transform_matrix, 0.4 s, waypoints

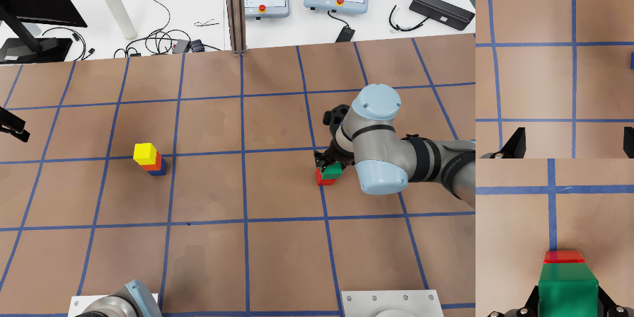R 443 -263 91, 0 0 -100, 0 -100 0, 49. L 447 513 330, 0 1 -100, 1 -100 -1, 88. Camera 156 -21 808, 42 4 -91, -2 -100 -6
right matrix: 1.000 0.004 -0.005 0.443 0.004 -1.000 -0.001 -0.263 -0.005 0.001 -1.000 0.091; gripper: 0.049
left matrix: 1.000 0.006 -0.003 0.447 0.006 -1.000 0.006 0.513 -0.003 -0.006 -1.000 0.330; gripper: 0.088

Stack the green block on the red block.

right matrix: 1.000 0.003 -0.003 0.443 0.003 -1.000 -0.002 -0.263 -0.003 0.002 -1.000 0.087; gripper: 0.009
